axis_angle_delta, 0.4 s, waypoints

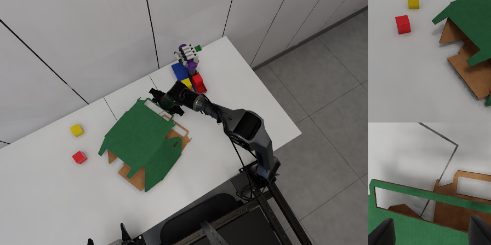R 450 -94 138, 32 18 -93, -83 -42 -37, 57. L 102 291 247, 84 -7 -54, -10 -99 -3, 100. Camera 79 19 1038, 27 -16 -95, -51 -86 0

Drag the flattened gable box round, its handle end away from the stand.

right position: -0.6 1.3 -0.9; rotation: -0.35 0.63 -0.69 7.1; gripper: 5.8
left position: 0.0 0.0 0.0
